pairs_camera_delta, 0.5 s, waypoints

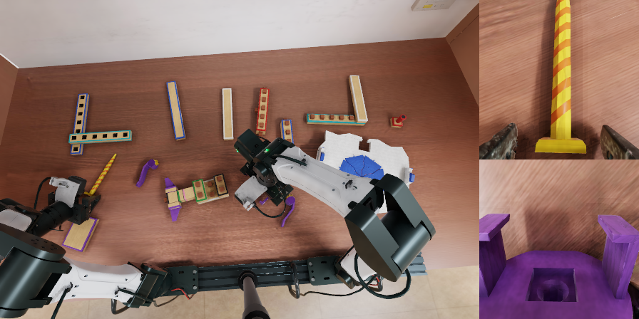R 74 74 764, 0 32 95, -70 -67 23, 95. L -454 106 776, 22 -33 92, 94 33 -11, 53. Camera 786, 0 -32 -95

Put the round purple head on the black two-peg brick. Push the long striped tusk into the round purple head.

R: rotation rx=-0.1 ry=+0.0 rz=+0.2 grip=+1 | L: position x=+1 y=+2 z=+4 rotation rx=-0.4 ry=+0.4 rz=+0.1 grip=+1
